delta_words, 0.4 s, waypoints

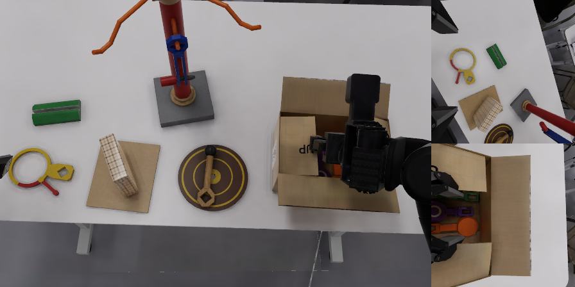R 238 764 338, 4 87 49, 100 0 -7, 65. L -382 644 277, 24 84 49, 90 0 -44, 107. Camera 861, 0 91 40, 100 0 0

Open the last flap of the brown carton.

R left 7 up 25 away 9 tipaway 4 open 42 L right 0
